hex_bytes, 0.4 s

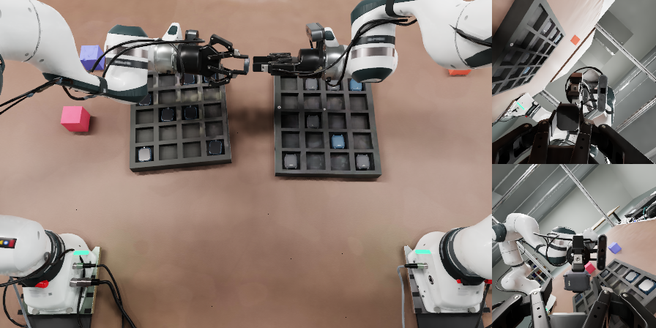R 15 770 561, -100 2 1, 2 65 76, 68. L -16 780 566, 99 4 -10, 10 -76 64, 38. Camera 1028, -1 94 34, 100 1 0

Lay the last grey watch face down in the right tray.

7FC7FA8038087F67F33E88008047F68068027F6FED
